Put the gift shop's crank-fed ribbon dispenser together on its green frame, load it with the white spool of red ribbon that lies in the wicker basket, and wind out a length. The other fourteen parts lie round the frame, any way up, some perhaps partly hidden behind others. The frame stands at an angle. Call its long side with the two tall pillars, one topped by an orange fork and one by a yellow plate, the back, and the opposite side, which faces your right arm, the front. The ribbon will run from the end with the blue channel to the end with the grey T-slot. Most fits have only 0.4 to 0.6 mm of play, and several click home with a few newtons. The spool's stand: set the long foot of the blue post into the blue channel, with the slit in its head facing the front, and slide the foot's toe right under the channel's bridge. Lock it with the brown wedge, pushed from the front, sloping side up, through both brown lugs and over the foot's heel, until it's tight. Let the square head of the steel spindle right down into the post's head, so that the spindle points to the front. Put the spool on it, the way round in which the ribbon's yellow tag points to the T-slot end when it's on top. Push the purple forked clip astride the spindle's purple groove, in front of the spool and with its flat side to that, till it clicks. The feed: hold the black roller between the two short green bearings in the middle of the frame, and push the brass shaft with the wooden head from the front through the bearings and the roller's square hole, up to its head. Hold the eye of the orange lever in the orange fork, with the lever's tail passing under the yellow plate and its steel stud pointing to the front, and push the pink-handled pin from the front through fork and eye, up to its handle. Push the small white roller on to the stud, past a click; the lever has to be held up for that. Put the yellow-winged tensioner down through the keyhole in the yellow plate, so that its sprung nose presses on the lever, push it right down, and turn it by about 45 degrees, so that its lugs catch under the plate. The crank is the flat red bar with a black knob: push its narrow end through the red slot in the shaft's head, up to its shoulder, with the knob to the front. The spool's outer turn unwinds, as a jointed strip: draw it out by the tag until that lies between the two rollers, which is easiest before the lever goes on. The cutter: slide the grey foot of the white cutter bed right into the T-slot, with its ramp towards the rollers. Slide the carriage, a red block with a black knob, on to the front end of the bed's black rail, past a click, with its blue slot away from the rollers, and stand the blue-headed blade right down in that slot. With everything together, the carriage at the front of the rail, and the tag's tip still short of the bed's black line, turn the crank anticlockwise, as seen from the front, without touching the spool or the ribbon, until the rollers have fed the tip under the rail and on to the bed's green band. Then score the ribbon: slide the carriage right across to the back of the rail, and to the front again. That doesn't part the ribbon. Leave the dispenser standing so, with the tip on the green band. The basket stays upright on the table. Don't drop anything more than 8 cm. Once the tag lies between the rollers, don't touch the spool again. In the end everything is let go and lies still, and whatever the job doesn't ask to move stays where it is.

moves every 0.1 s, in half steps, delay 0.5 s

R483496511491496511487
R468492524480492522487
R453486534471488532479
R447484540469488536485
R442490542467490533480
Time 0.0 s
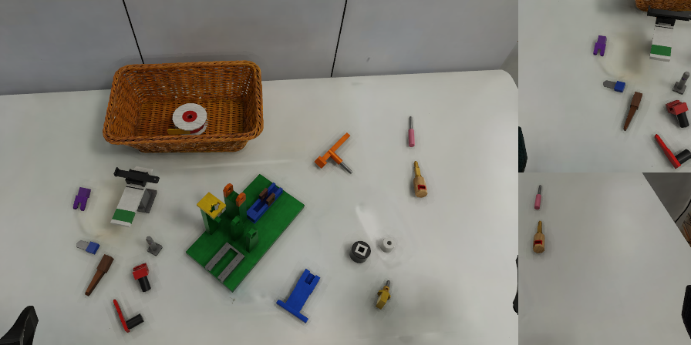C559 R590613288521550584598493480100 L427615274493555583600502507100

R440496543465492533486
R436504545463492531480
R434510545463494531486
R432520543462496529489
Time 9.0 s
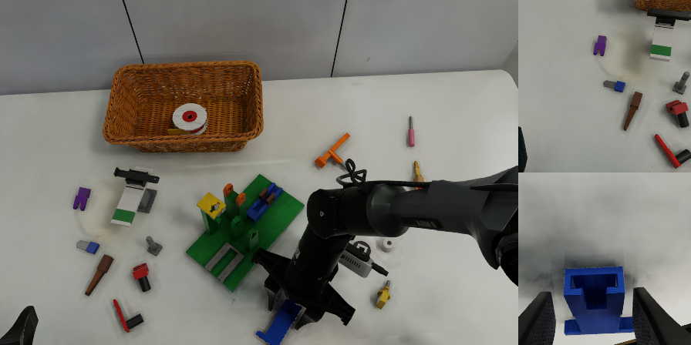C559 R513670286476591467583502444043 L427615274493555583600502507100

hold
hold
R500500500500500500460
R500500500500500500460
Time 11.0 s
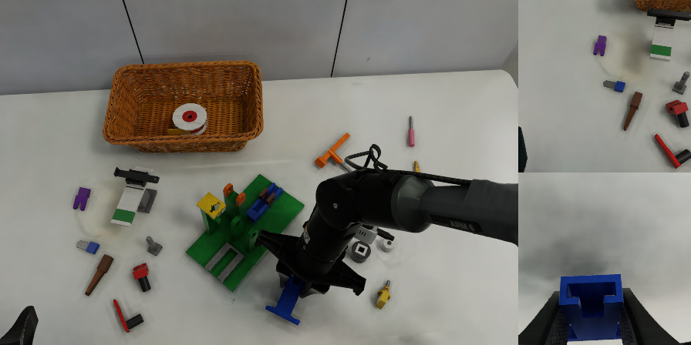C559 R516662297477596485591516462028 L427615274493555583600502507100

R497436586554474506490
R495442586554472506490
R495446584554472504490
R494456580552472504490
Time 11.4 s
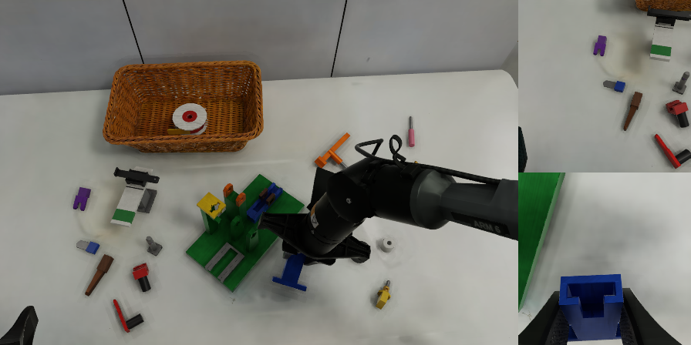C559 R517657308475597503595525481028 L427615274493555583600502507100

R492464574550472502490
R491474565550470502490
R487482559550468502490
R484488553548466502490
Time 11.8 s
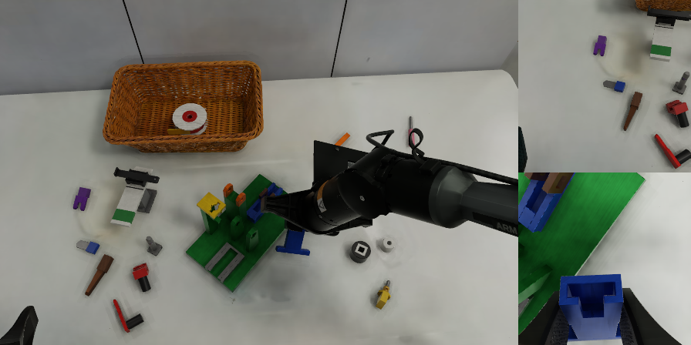C559 R517651319471593523596529502028 L427615274493555583600502507100

R480492547546466502490
R477490538544466502490
R473486534544466504490
R472482526544464504490
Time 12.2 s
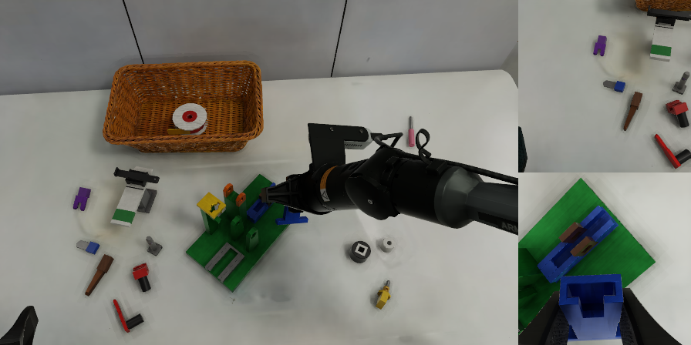C559 R516648329465585540593527524028 L427615274493555583600502507100

R468480520544462506490
R467480509544462508490
R468480503540464507490
R476480502530474506490
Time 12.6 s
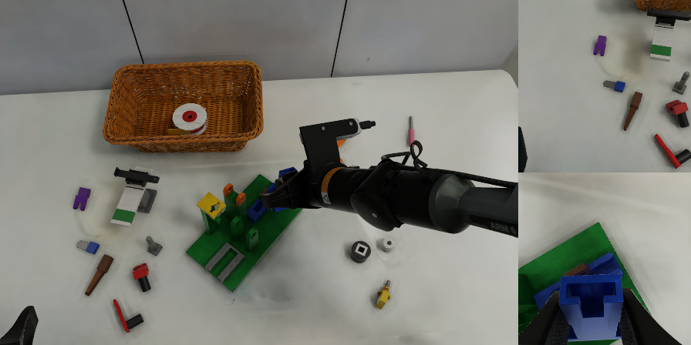C559 R513649335457575550587519546028 L427615274493555583600502507100

R482486501524480506490
R486492499520484506490
R486496499518486505490
R486498499518486505490
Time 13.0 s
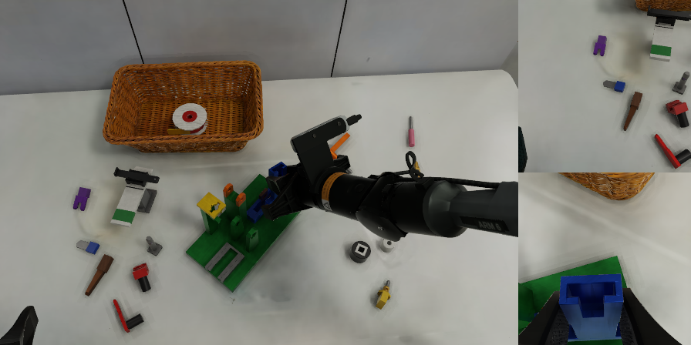C559 R509649337445563555575509565028 L427615274493555583600502507100

R486496499516488505490
R490492501512492505490
R494488504510494505490
R496486504506496504490
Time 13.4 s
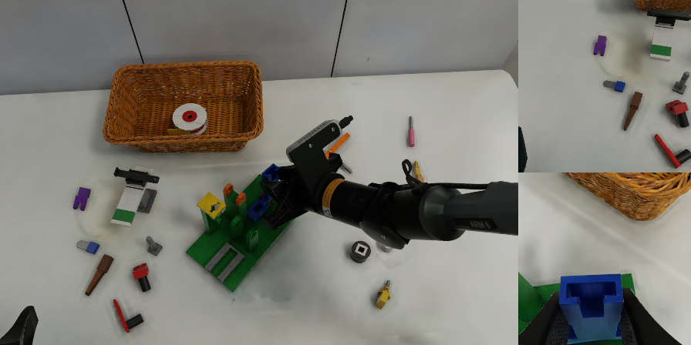C559 R506650336438556555568503574028 L427615274493555583600502507100

R498486504506498504490
R498486504506498504490
R498486504504498504490
R498488504
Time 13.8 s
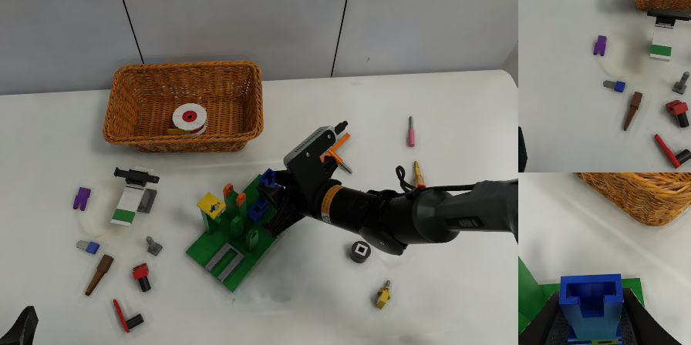C559 R505651336434553554564500577028 L427615274493555583600502507100

R498492502
R498492502
R498492504
R498494502
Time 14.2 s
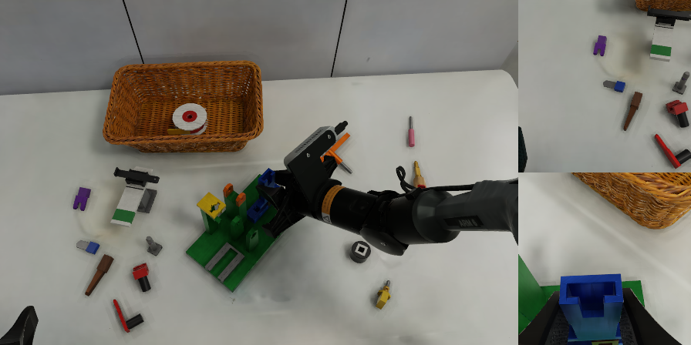C559 R505651336434552554563500578028 L427615274493555583600502507100

R498494502
R498494502
R498494502
R498494502
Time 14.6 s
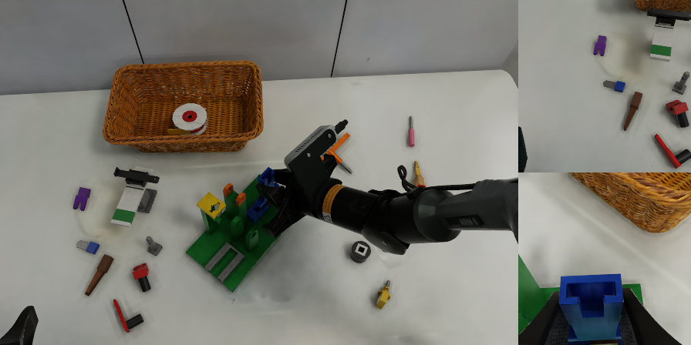C559 R505650336433551554562499578028 L427615274493555583600502507100

R498496502
hold
hold
hold
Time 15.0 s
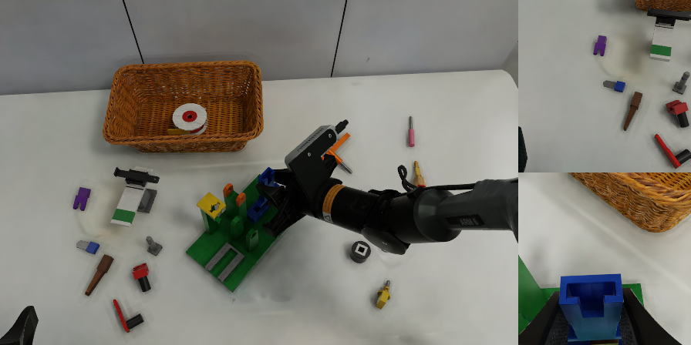C559 R505650336433551554563500578028 L427615274493555583600502507100

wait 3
R502500502
R502502504502500500490
hold
hold
R502504502
R502506502
R502506502
R502508500
R502510500
R502512498
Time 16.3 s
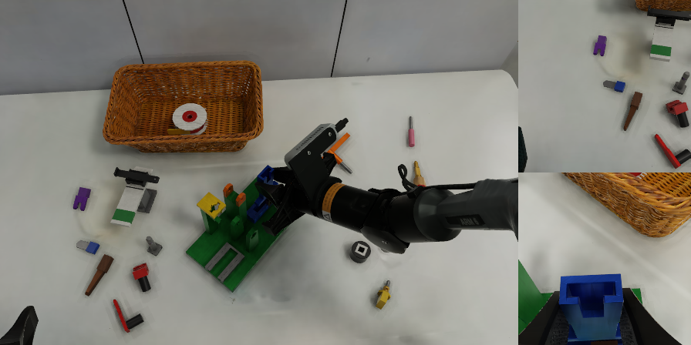C559 R504649336432550554562500578028 L427615274493555583600502507100

R502512500
R502510500
R502512500
R502512498
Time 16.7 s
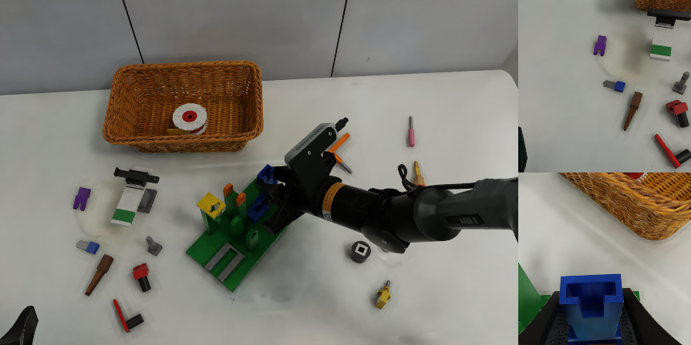C559 R504649337432549554562499578028 L427615274493555583600502507100

R502508498
R502506498
R502506498
R502506498
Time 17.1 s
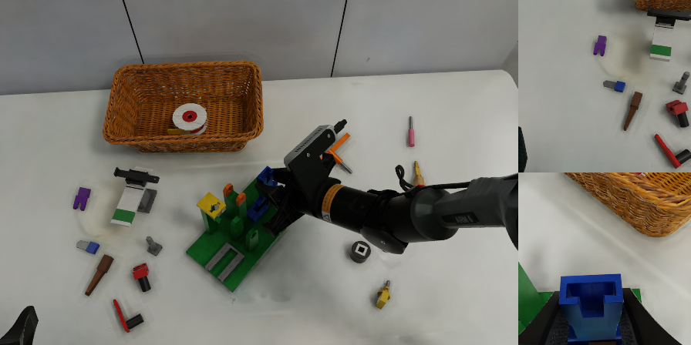C559 R504651337432549554562499579028 L427615274493555583600502507100

R504508496
R502506496
R502506496
R502506496
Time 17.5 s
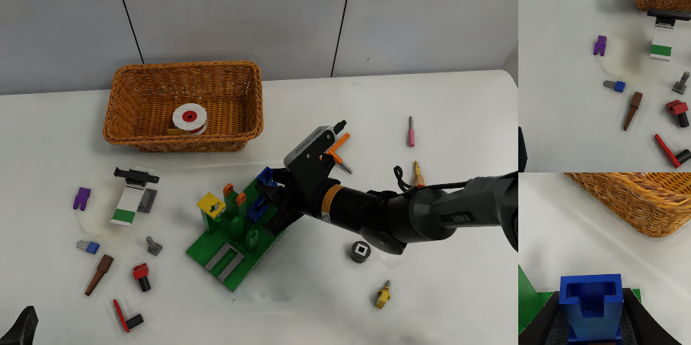C559 R504651337432549554562499579028 L427615274493555583600502507100

R502506496
R502506496
R502506496
R502506496
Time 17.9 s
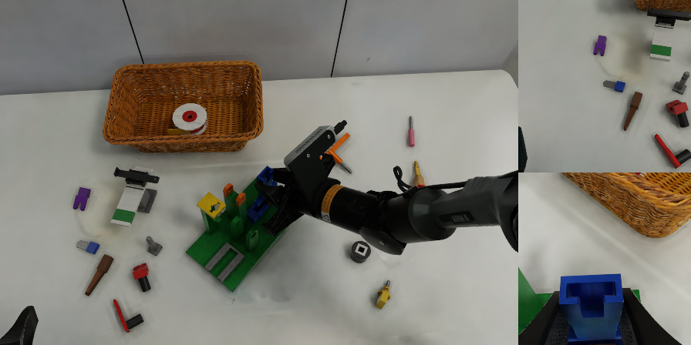C559 R504651337432549555562499578028 L427615274493555583600502507100

R502506496
R502504498
R502504498
R502504498
R502504498
R502504498
R500504498
R502504498
R502504498
R502504498
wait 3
R502498498
R502492498
R504492496
R504494496
R502490498
R502490498
R502490500
R502492498
R502492500
R500496500
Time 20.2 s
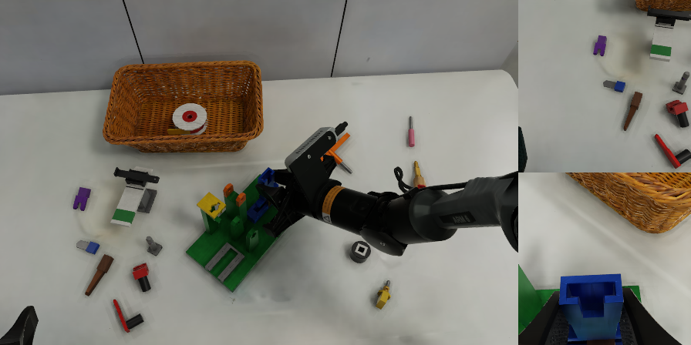C559 R505652337432550554562499578028 L427615274493555583600502507100

R500498500
R500502502
R500506502
R500508502
R500508502
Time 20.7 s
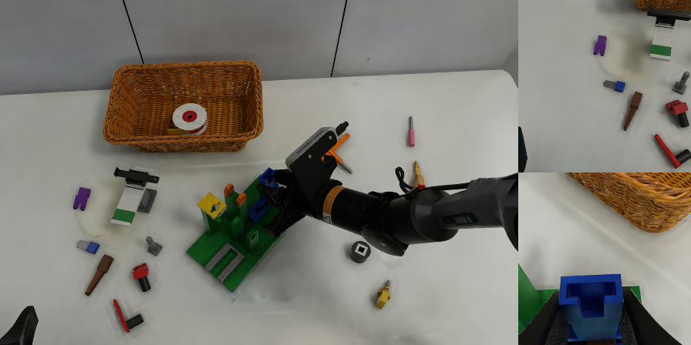C559 R505651336432550554563499578028 L427615274493555583600502507100

R498508504
R498508504
R498508504
R498508504
R498508504
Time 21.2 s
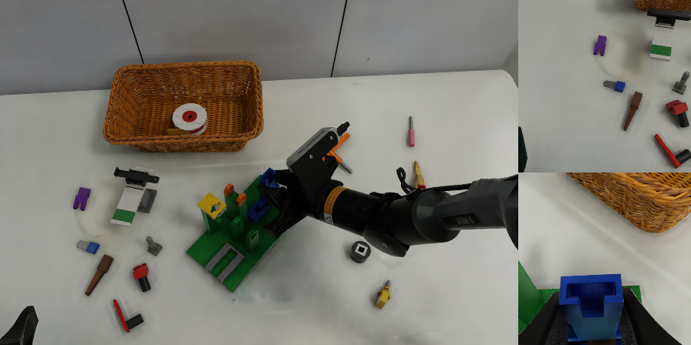C559 R505651336432549555562499578028 L427615274493555583600502507100

R498506504
R498506502
R500504502
hold
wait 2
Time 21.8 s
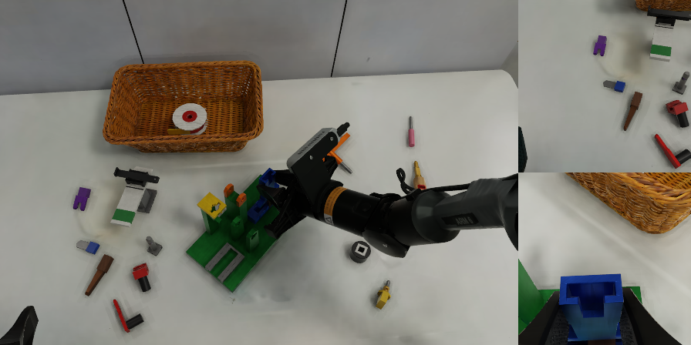C559 R505651336432549555562499578028 L427615274493555583600502507100

R500504500
R498510498
R498512498
R498514498
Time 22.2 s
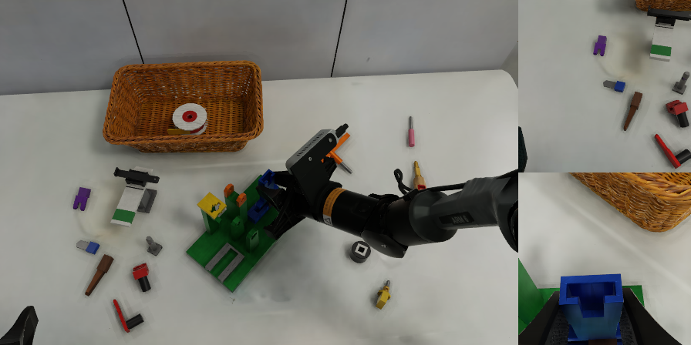C559 R505652336432549554562499579028 L427615274493555583600502507100

R498514498
R498510498
R498514498
R500500500
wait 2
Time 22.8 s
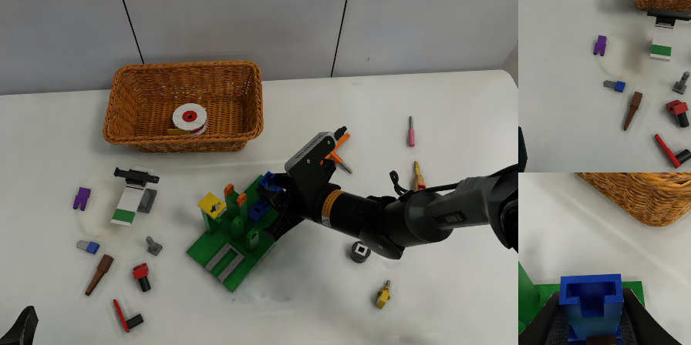C559 R505654336432550554562499578028 L427615274493555583600502507100

hold
R502508500
R502514500496504500490
R502512500
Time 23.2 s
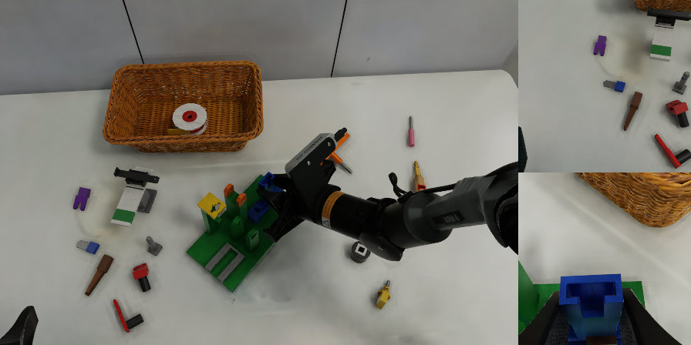C559 R505654336432549555562498578028 L427615274493555583600502507100

R500516498
R498518496
R495512490
R491504485
R491502485
R489500483
R487500481
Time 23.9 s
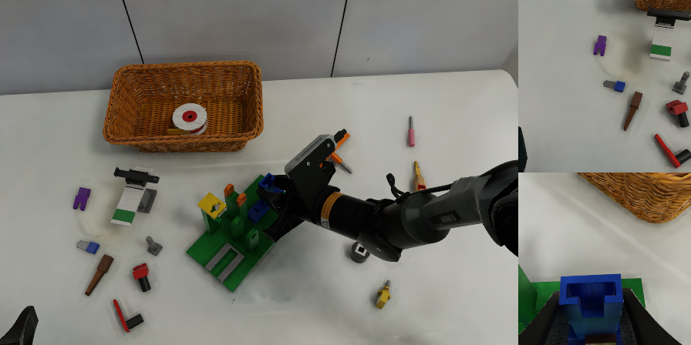C559 R505656336433550555563499578028 L427615274493555583600502507100

R488498479
R488498479
R486500479
R486500479496498504490
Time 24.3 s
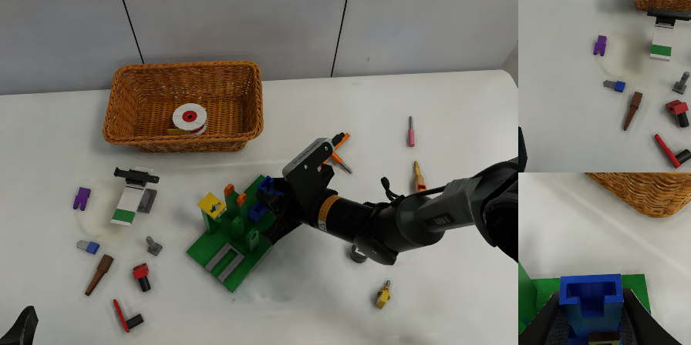C559 R504657336434550556564499577028 L427615274493555583600502507100

R488500479496498506490
R488500479496498506490
R487500481494498506490
R487500481494498506490
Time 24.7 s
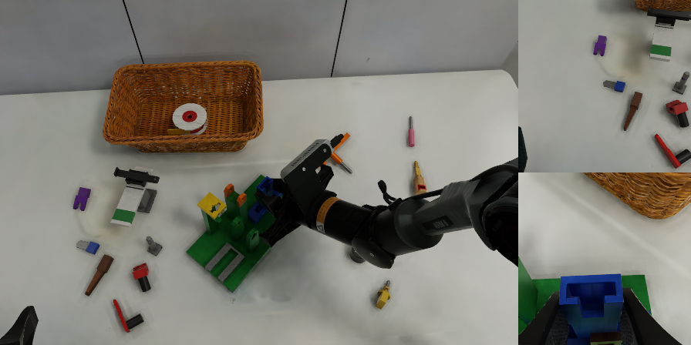C559 R504657336435550557564496577028 L427615274493555583600502507100

R489500483494498506490
R489500483494498506490
R489500483494498506490
R491500485496500504490
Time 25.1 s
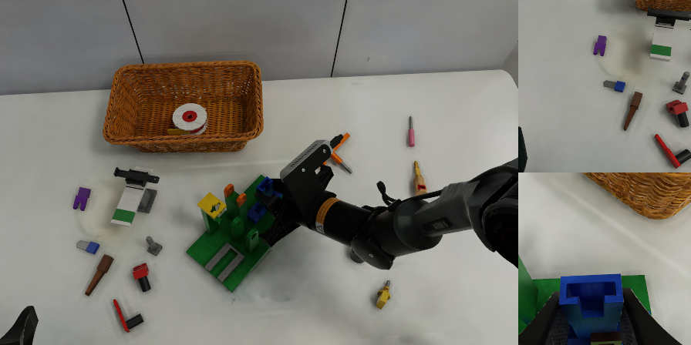C559 R504657335435550557564496576028 L427615274493555583600502507100

R493500487
R489500483
R486500479496498504490
R484500477496498506490
R488500479494498506490
R491500483494498506490
R493500487496498504490
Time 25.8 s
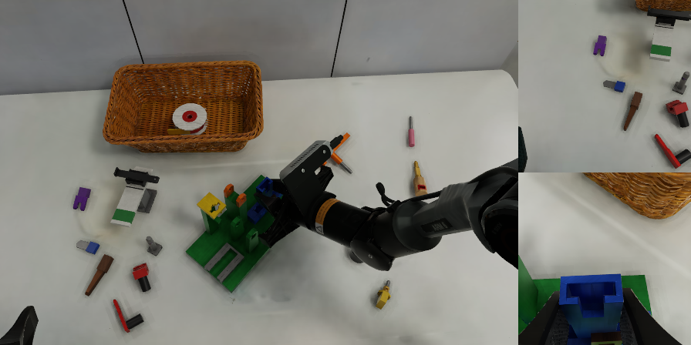C559 R504657335435550558565496576028 L427615274493555583600502507100

R498500494
R500498496
R500498496
R500498496
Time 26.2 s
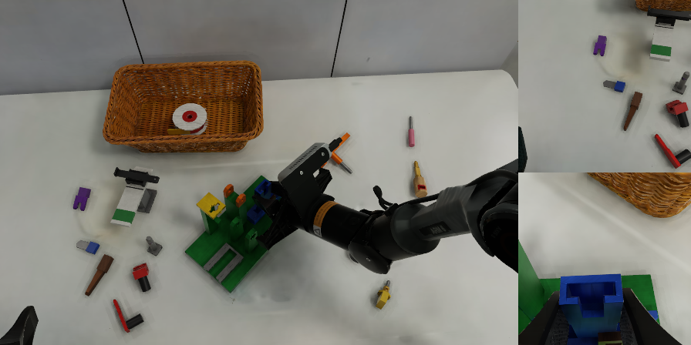C559 R503657334435550557565498576028 L427615274493555583600502507100

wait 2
R502498498500498502514
R502500498500500500509
R500498500500500502507
R493488509
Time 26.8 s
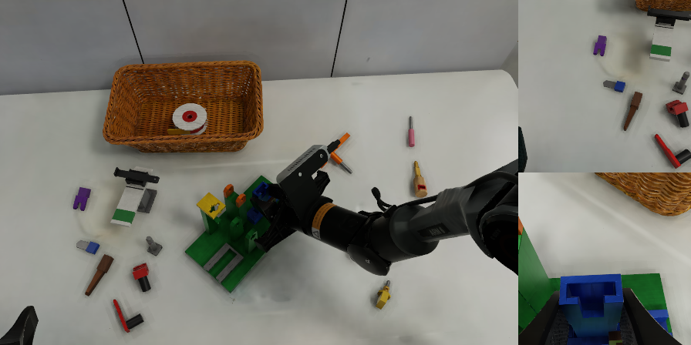C559 R502657333434550556565499576028 L427615274493555583600502507100

R493484513506502504500
R491484511506500504500
R502480506506502504500 L498510522486498497486
R514476501504504502500 L497520542473496492486
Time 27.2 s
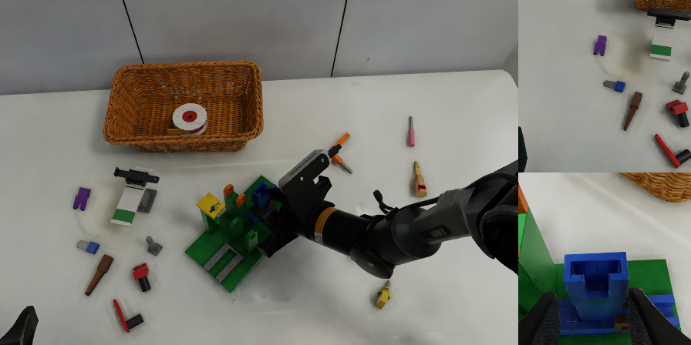C559 R503659331435553554564500577037 L427615274493555583600502507100

R523470494 L501532560463496491478
R529472486 L505536569460494493484
R539464495505506492500 L509544569460494497478
R542454503507510487500 L513548567462494497485
